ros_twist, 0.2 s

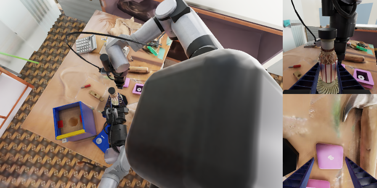R 339 -309 15, 9 1 -100, 12 -99 0, 76. L 330 -182 137, 42 -91 -1, -91 -42 1, 39. Camera 131 17 889, 9 -31 -95, -96 -29 0

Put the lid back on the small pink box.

right_twist: {linear: {x: -0.002, y: 0.001, z: -0.002}, angular: {x: 0.00, y: 0.00, z: 0.00}}
right_gripper: {position: 0.071}
left_twist: {linear: {x: -0.003, y: -0.003, z: 0.031}, angular: {x: 0.00, y: 0.00, z: 0.00}}
left_gripper: {position: 0.000}
